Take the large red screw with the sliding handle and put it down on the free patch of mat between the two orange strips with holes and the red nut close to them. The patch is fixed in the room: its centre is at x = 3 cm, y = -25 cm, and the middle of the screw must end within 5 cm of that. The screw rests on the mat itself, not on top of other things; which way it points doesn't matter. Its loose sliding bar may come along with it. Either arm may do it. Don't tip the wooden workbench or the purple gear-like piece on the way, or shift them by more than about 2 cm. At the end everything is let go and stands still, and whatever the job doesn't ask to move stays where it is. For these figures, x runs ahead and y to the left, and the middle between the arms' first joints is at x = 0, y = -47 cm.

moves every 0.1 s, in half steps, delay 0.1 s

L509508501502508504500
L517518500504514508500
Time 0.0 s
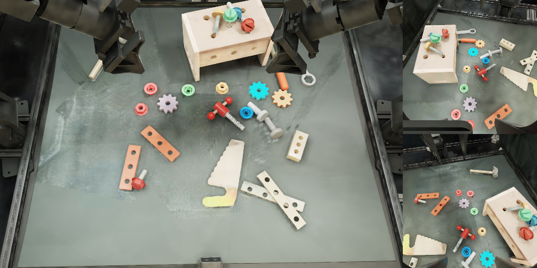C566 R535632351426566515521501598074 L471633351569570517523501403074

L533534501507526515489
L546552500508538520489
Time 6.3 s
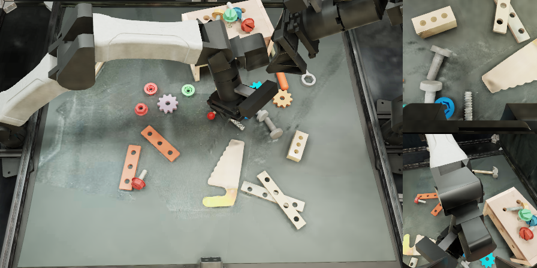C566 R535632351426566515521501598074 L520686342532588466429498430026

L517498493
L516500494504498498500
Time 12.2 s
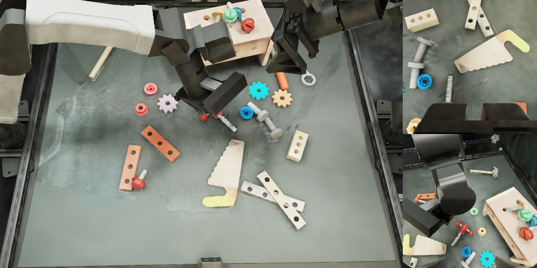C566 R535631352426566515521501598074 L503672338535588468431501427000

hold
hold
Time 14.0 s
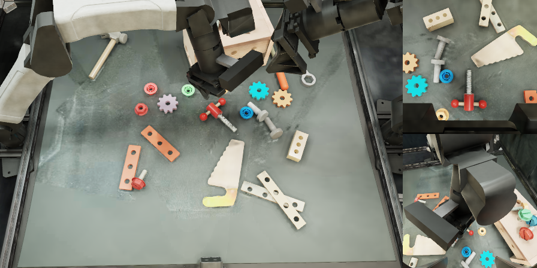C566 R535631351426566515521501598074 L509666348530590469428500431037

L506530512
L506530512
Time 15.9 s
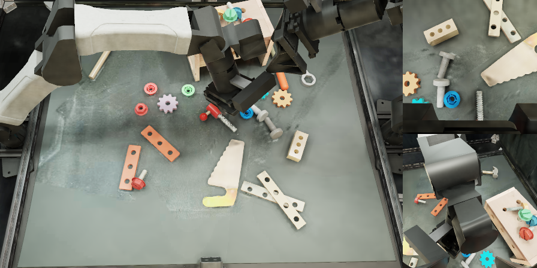C566 R535631352426566515521501598074 L520677343536588470426507433037

L487544477490496510500
L483546476490498510500
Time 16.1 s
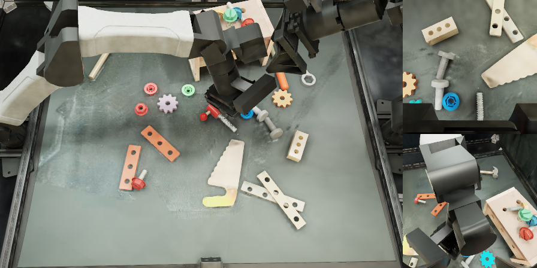C566 R535631352426566515521501598074 L520679343536588469426507433037

L483546476490498510500
L481544478492498512500
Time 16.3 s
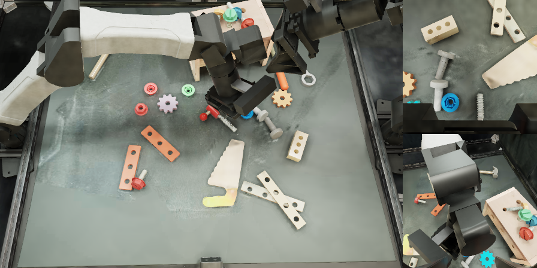C566 R535631352426566515521501598074 L520680343536588469427507432037

L481542478491498513500
L483542479491498513500
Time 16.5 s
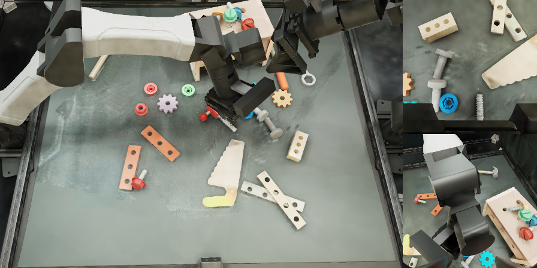C566 R535631352426566515521501598074 L520681343536588469427506432037

L483544479492500512500
L486538478493500510500
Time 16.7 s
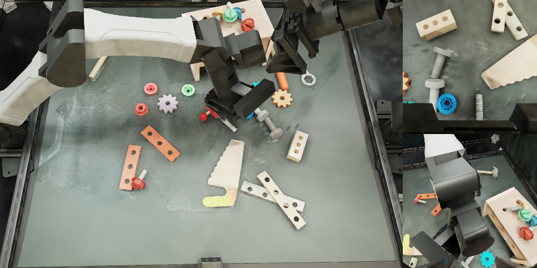C566 R535631352426566515521501598074 L520684343534589469427504432037

L486528478492500509500
L483528479493500510500
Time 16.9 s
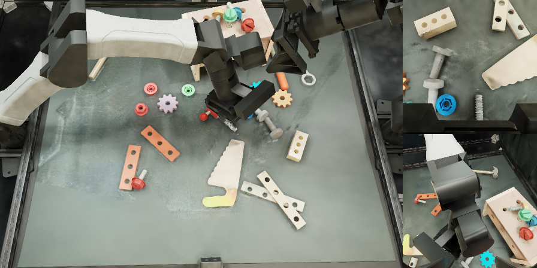C566 R535631352426566515521500598074 L520684343535588469427504432037

L485528480493500510500
L485526480493500510500
L485526480493500510500
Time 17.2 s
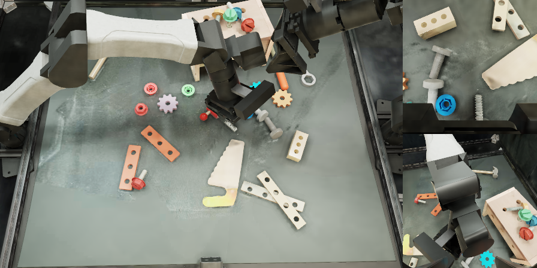C566 R535631352426566515521500598074 L520684343534589469427504431037

L486520481494500508500
L487514484495500507500
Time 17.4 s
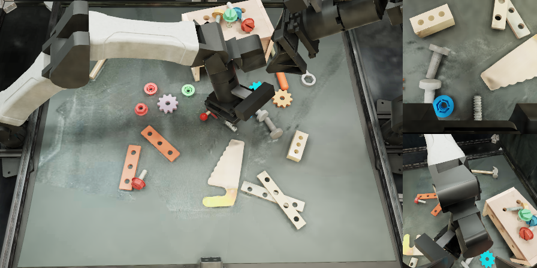C566 R535631352426566515521500598074 L519686342533589467427501431037

L492508490
L495502497
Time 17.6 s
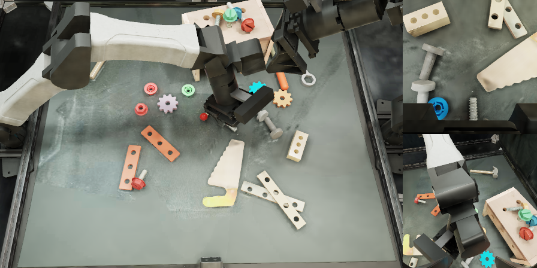C566 R535631352426566515521500598074 L518687340531589466427500431037

hold
hold
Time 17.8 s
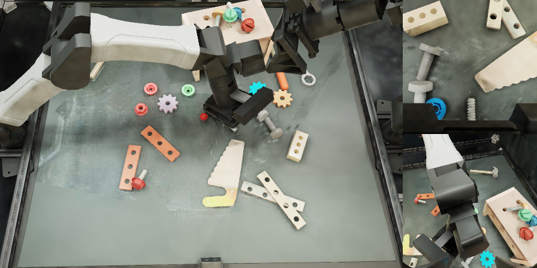C566 R535631352426566515521500598074 L518687340531589466427499431037

hold
L499500502500500500464
L499500502500500500464
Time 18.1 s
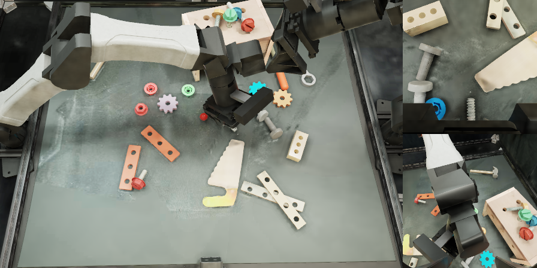C566 R535631352426566515521500598074 L518687340531589466427499431021

L501500503500500500479
L501500503501500498491
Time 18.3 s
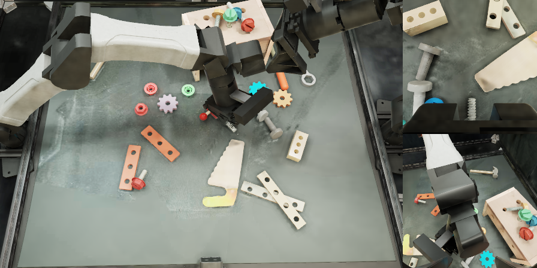C566 R535631352426566515521500598074 L518687340531589466427499431010

L501500503501500498491
L499500502500500500491
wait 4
L500482500501500496491
L500464500500500493491
